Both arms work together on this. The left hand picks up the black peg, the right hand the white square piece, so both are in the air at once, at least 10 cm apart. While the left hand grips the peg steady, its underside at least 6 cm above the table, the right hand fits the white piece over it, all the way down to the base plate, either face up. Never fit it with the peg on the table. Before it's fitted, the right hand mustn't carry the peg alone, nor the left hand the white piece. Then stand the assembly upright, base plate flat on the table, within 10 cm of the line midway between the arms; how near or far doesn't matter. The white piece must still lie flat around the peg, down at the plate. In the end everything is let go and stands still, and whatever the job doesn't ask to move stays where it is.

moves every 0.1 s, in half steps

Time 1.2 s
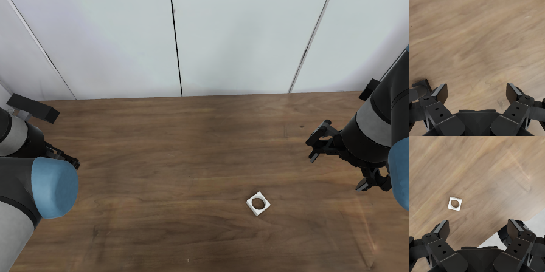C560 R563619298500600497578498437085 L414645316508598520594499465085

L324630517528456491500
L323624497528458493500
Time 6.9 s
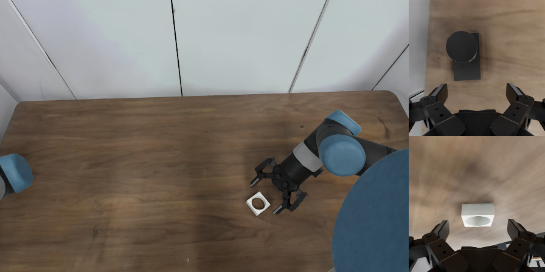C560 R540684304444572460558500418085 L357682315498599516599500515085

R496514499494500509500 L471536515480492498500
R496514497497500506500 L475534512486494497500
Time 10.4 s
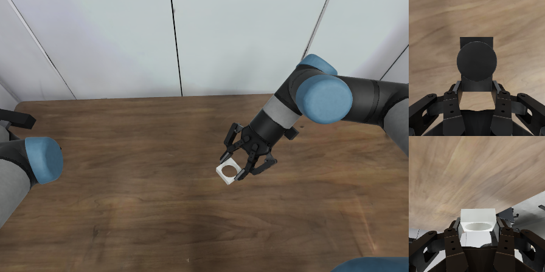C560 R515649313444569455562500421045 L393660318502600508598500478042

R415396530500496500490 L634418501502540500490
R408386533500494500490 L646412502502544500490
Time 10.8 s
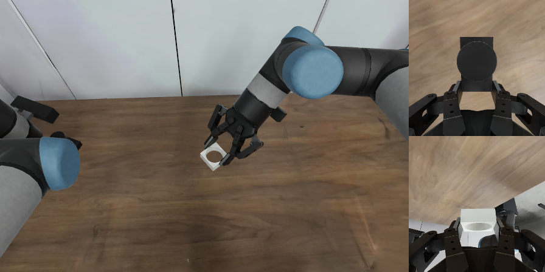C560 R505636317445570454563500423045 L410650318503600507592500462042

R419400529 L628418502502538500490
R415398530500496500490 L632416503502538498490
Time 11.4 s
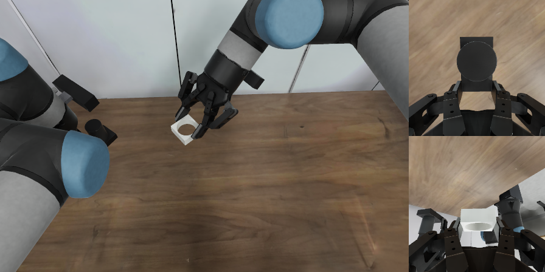C560 R491618323446570453566500425045 L432637318505600506581500442042

R415400530498496500490 L634414501502540500490
R412396532 L638410502502536500490
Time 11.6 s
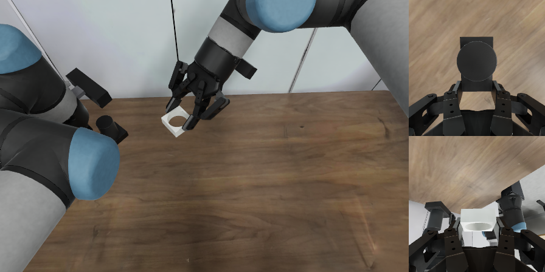C560 R485611325447570452566500425045 L441632318505600506576500435042

R410392534500496502490 L642408503502532498490
R419406529 L626418502502522498490
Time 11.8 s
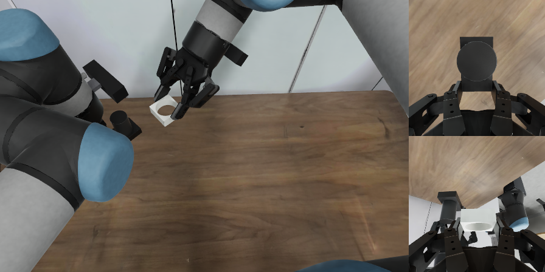C560 R480604327447570452567500426045 L450627319506600505571500429042

R430420523 L608430500502512498490
R450446517 L575450500502506498490
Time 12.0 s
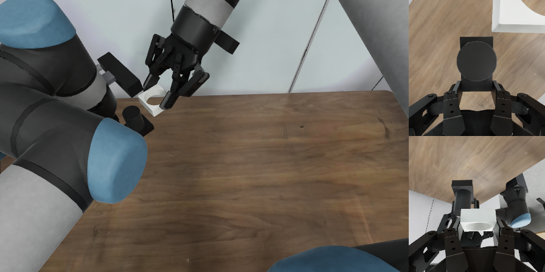C560 R476599328447570452567500426045 L456623319506600505568500427042

R468466510 L549466499
R480484506 L527478499
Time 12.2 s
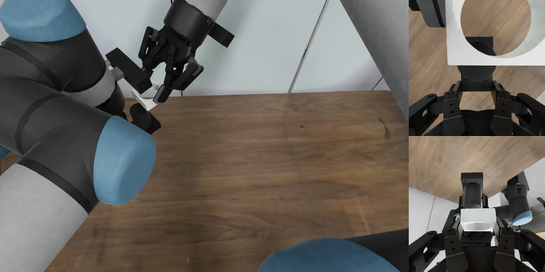C560 R474596329447570452568501426045 L460621319506600505568500427042

R489494504 L514484501
R494498501 L508488500
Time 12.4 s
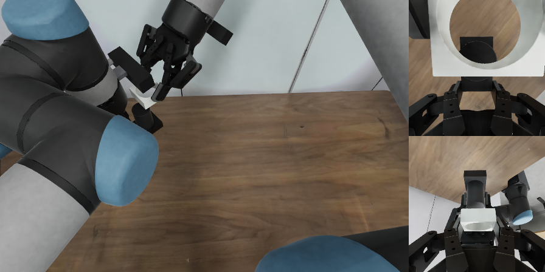C560 R473596329447570452568501426045 L461620319506600505568500427042

R496500501 L504490501
R496502501 L502492500
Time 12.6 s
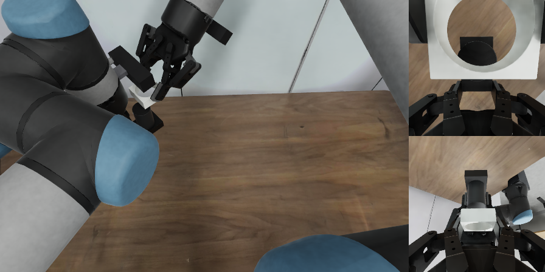C560 R473595329447569452568501426045 L461620319506600506568500427042

L502494500
hold
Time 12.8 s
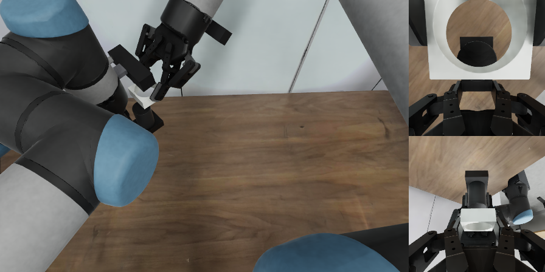C560 R473596329447569451568500426045 L461619319506600506568500427042

hold
hold
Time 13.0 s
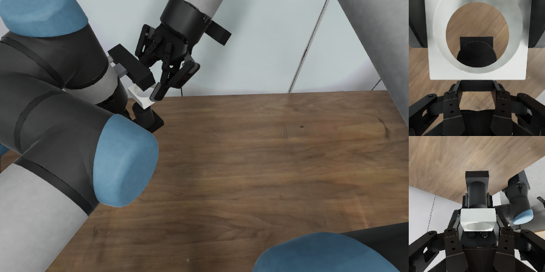C560 R473596329447569451568500426045 L461619319507600506568500427042

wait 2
R498502498
R495506495
R493508493
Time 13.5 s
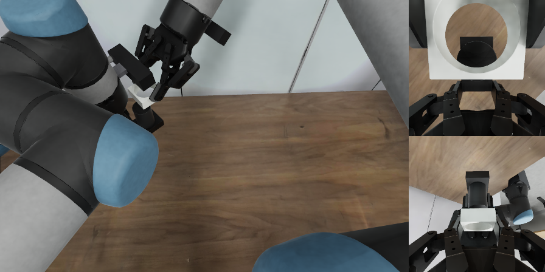C560 R472596329447569451568500426045 L461619319507600506568500427042

R494506491
R492506490
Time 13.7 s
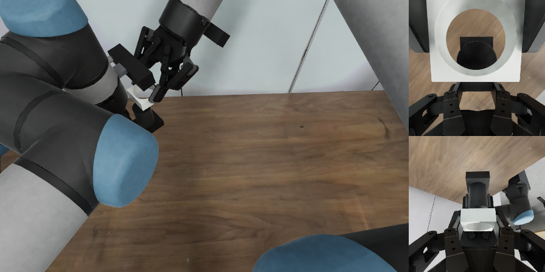C560 R472597329447569451568500426045 L461619319507600506568500427042

R492506490
R492506490
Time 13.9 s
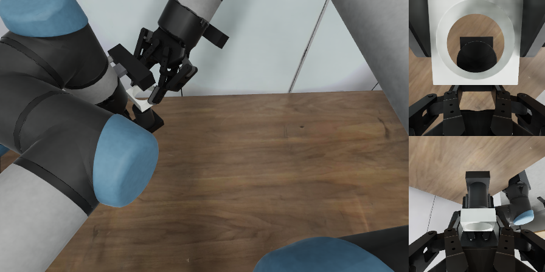C560 R471597329447569451568500426045 L461619319507600506568500427042

R492504490
R494504491
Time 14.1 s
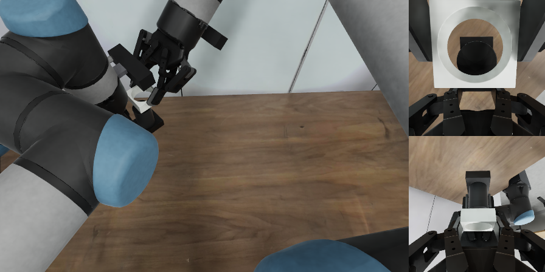C560 R471598328447569451568500426045 L461619319507600506568500427042

R494504491
R496502491
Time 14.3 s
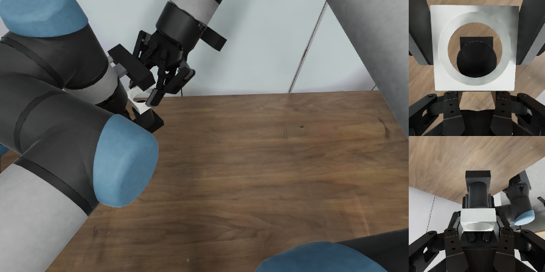C560 R470598328447569451568500426045 L461619319507600506568500427042

R496502491
R496502491
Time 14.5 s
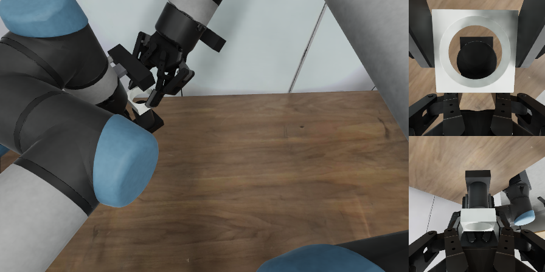C560 R470598328447569451568500426045 L461619319507600506568500427042

R496502491
R496502491
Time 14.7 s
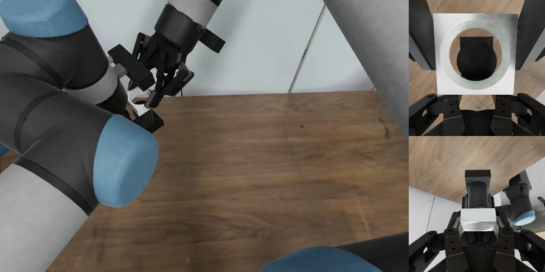C560 R470599327447569451568500426045 L461619319507600506568500427042

R496502491
R495502493
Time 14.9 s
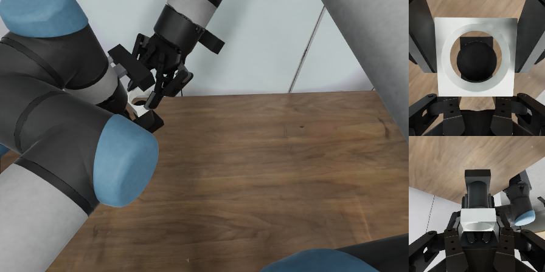C560 R470599327447569451568500426045 L461619319507600506568500427042

R497502493
R499502496
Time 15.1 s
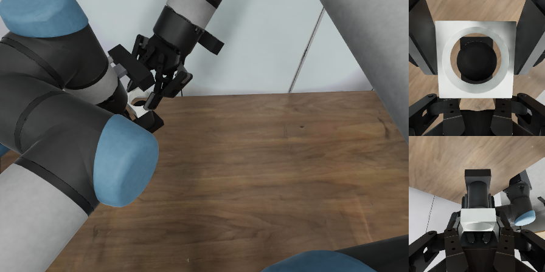C560 R469599327447569451568500426045 L461619319507600506568500427042

R499504496
R499504496
